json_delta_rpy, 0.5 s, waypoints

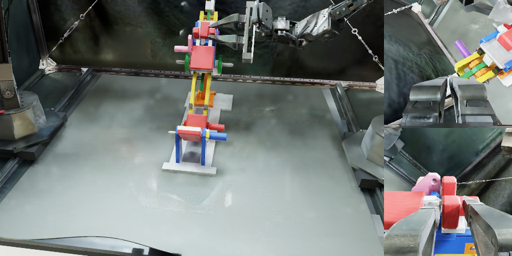R 173 -21 262, 0 100 0, 69 0 72, 19. L 283 0 319, 24 -62 -75, -59 51 -62, 0. Camera -745 -87 587, 82 11 -56, 13 -99 0

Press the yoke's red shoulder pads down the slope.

{"right": {"position": {"x": -0.3, "y": 0.0, "z": -0.2}, "rotation": {"roll": 0.1, "pitch": 0.2, "yaw": 0.0}, "grip": 0.28}, "left": {"position": {"x": 6.8, "y": 0.7, "z": -10.1}, "rotation": {"roll": 0.4, "pitch": 0.7, "yaw": 0.5}}}
